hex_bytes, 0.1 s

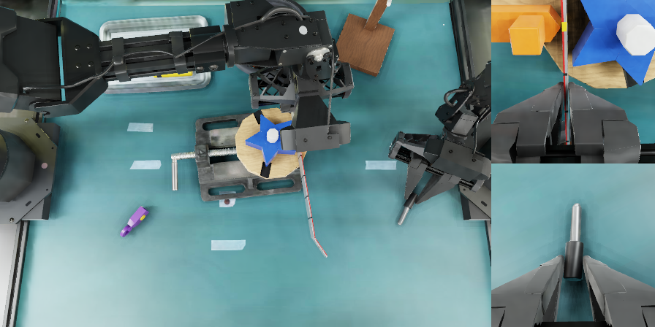R 294 657 92, -25 71 -66, -89 10 44, 13. L 69 581 237, 0 100 0, -99 0 -11, 3. Camera 674, -2 97 23, 100 2 0

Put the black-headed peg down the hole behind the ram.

8158017EC7FF7FF7F3FFF800800800800800800FFF
